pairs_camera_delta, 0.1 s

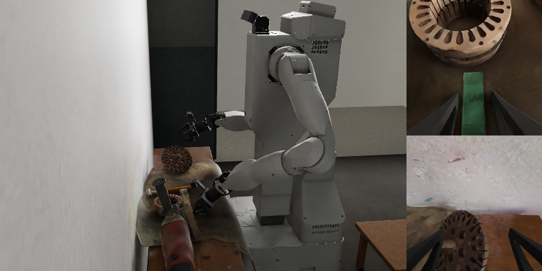R -120 2 2169, -92 40 3, -11 -33 94, 89. L -30 324 1768, -65 65 39, 26 -30 92, 47. Camera 919, 0 -94 -34

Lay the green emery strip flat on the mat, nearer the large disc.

R: position x=-1 y=-2 z=-1 | L: position x=+2 y=+4 z=-1 rotation rx=-0.5 ry=-0.3 rz=-0.7 grip=-9
